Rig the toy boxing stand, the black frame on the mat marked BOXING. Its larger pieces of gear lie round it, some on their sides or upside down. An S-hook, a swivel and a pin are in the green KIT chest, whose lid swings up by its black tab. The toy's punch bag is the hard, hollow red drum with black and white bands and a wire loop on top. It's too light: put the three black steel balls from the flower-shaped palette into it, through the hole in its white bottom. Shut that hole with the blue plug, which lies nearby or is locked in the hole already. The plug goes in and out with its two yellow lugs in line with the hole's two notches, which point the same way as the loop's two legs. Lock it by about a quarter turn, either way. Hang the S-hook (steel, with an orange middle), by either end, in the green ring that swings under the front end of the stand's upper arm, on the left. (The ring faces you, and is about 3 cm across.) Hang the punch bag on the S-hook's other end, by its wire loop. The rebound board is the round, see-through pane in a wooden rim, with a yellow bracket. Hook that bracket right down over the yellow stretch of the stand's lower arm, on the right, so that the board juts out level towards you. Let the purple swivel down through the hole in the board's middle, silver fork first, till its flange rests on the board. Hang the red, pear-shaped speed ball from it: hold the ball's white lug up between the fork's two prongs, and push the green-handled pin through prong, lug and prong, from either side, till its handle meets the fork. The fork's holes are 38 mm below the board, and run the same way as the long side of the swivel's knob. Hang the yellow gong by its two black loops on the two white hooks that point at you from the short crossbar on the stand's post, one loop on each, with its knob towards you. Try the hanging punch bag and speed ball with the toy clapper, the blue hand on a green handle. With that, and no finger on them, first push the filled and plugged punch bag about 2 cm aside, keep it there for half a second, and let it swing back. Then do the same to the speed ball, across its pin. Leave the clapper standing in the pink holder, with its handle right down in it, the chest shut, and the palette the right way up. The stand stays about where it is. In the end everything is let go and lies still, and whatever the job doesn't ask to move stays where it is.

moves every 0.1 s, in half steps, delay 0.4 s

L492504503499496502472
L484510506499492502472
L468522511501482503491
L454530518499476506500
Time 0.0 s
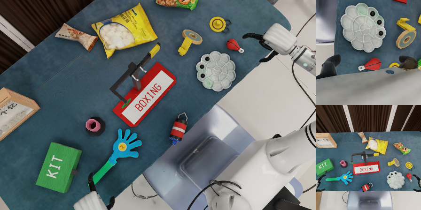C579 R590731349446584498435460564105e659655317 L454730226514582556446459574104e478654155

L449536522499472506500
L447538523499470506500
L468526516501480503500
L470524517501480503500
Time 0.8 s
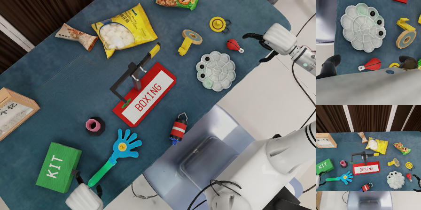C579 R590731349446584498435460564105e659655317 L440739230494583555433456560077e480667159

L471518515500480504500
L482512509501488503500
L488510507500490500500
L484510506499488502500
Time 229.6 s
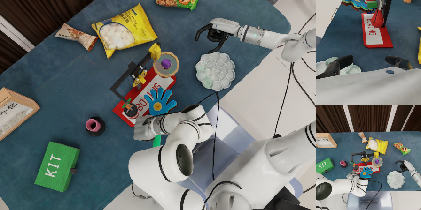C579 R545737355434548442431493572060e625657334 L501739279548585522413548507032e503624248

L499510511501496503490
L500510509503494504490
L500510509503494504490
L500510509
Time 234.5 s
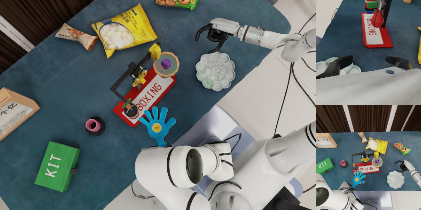C579 R545737355434548442431493572060e625657334 L504731258530583547409540487032e506618247

L427502489512488503490
L456500494507492503490
L457502502510496503490
L439504511516496503490
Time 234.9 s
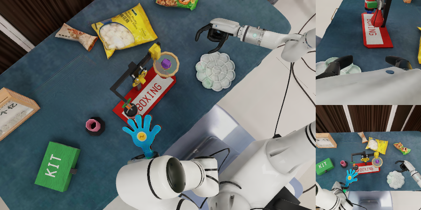C579 R545737355434548442431493572060e625657334 L492729252523580555410539482032e498617242

L430502506515494505490
L435500515522498506490
L435496524528500507490
L453498515518502504490
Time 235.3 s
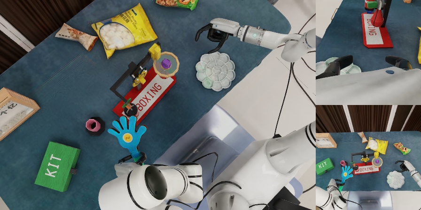C579 R545737355434548442431493572060e625657334 L482729252519576562410538480032e491618238

L453494519522502506490
L444488533531502508490
L463492518519504507490
L469492518519504507490
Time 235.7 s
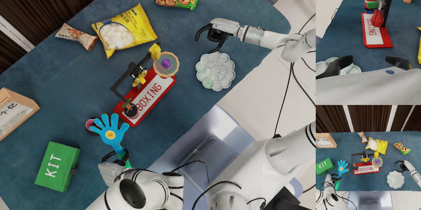C579 R545737355434548442431493572060e625657334 L467729256514565575409537484032e482622230

L460484532529506509490
L455482534532508511490
L460482532533508509490e469550454
L463482531535508510490e473552456
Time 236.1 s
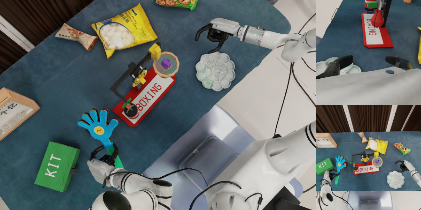C579 R545737355434548442431493572060e625657334 L458727261512552585407535492032e476626224

L464480534535506510490
L468482534532508511490
L470482534532508511490
L475486534531508510490
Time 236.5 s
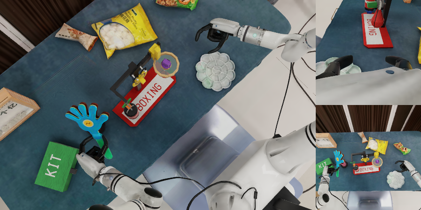C579 R545737355434548442431493572060e625657334 L449722268513531594404529504032e470634217

L481490531525506508490
L487492527522506506490
L491492522518504504490
L493496519512504503490
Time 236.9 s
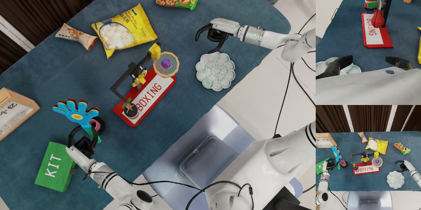C579 R545737355434548442431493572060e625657334 L441717276516507598403519514032e468645212

L495498515510504503490
L496500513510504503490e501522489
L498500513508504502490
L497500512508502502490
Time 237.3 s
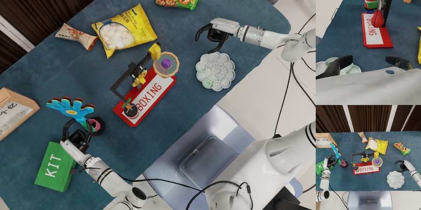C579 R545737355434548442431493572060e625657334 L438715281518493598403512519032e468652210

L497498512508502502490
L500500509506504501490
L504502506
L505504503
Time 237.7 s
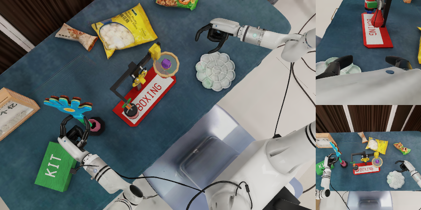C579 R545737355434548442431493572060e625657334 L436714284520487597403508521032e468656210

L504504500
L504502500
L504502500
hold
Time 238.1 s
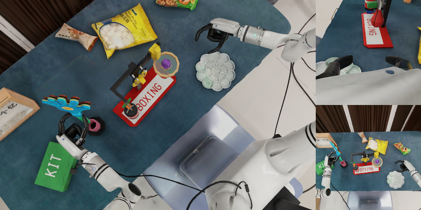C579 R545737355434548442431493572060e625657334 L435714285521483596403507522032e469659210

hold
hold
hold
hold
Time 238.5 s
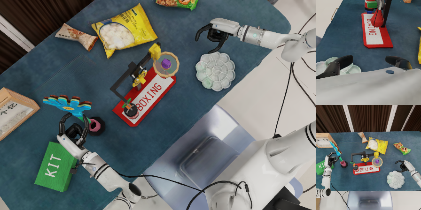C579 R545737355434548442431493572060e625657334 L435714285521483596403507523032e469659210

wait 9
L501512498498498499490
L502524496497496501490
L501540494
L500546491
L503550493
L506546496
L504536497
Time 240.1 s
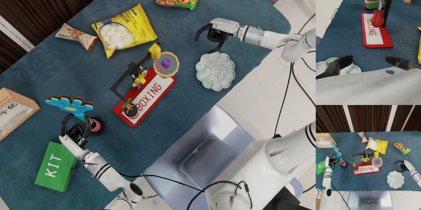C579 R545737355434548442431493572060e625657334 L436717285521485597403507522032e470662210

L504528497
L504524497
L503520499
L503518499
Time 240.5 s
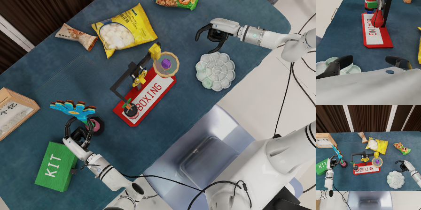C579 R545737355434548442431493572060e625657334 L436726283520485597402507521032e472670209

L503516499
L503510499
L503510499
L501512498
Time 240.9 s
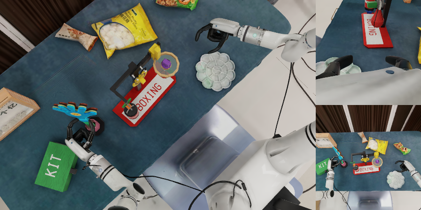C579 R545737355434548442431493572060e625657334 L436730283520485597403507521031e474673209

L503512499
L502506501
hold
hold
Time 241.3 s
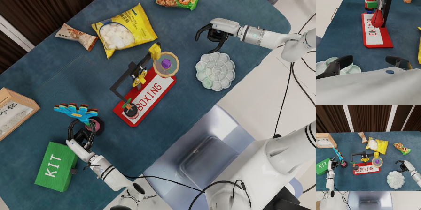C579 R545737355434548442431493572060e625657334 L436733283520485597403507521031e476676209

hold
L500502500501500498536
L500500500501500498536
L500500500500500500524
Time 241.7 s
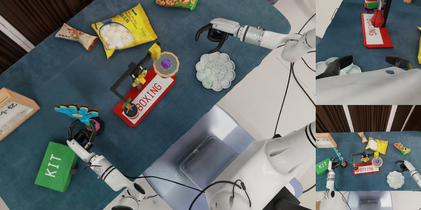C579 R545737355434548442431493572060e625657334 L436734282520485597403507521031e476677209

L500500500500500500506
hold
hold
hold
L498500495
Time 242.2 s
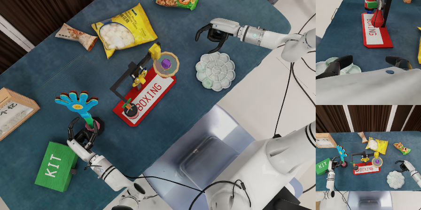C579 R545737355434548442431493572060e625657334 L436734282520484597403507521054e476677209

L497502488
L493504472
L490506460
L489506455
L490504460
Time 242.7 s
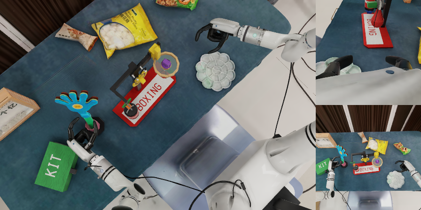C579 R545737355434548442431493572060e625657334 L437734282520484597403507522054e476677209

L491504467
L493502481
L494500484
L495500482
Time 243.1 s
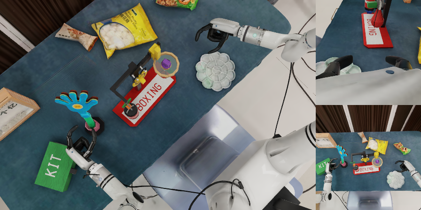C579 R545737355434548442431493572060e625657334 L435735274520484597403508521054e476678204

L493502481
L496500485
L496500485
L496502485
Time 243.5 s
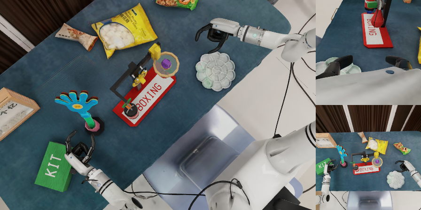C579 R545737355434548442431493572060e625657334 L434736271520484597403508522054e475678202

L495502487
L497500492
hold
hold
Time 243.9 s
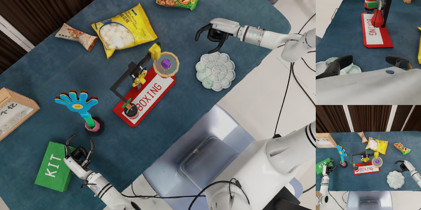C579 R545737355434548442431493572061e625657334 L433737267520484597403508521054e475678200

hold
hold
hold
hold
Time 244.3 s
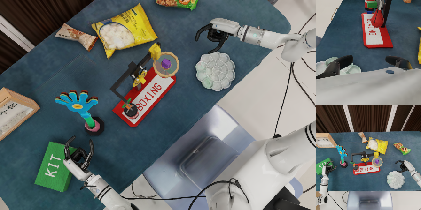C579 R545737355434548442431493572061e625657334 L433737266520484597403508521054e475679199

hold
hold
hold
hold
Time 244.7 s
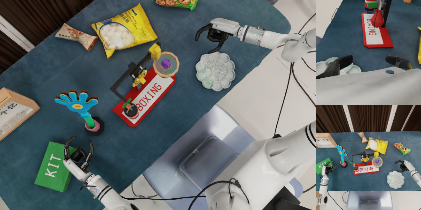C579 R545737355434548442431493572061e625657334 L433737266520484597403507521054e475679199

hold
hold
hold
hold
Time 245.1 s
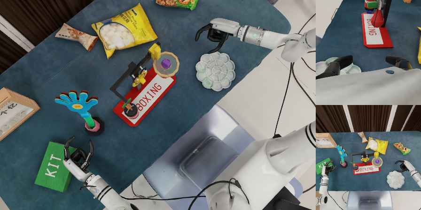C579 R545737355434548442431493572061e625657334 L433737266520484597403507521054e475679199

done
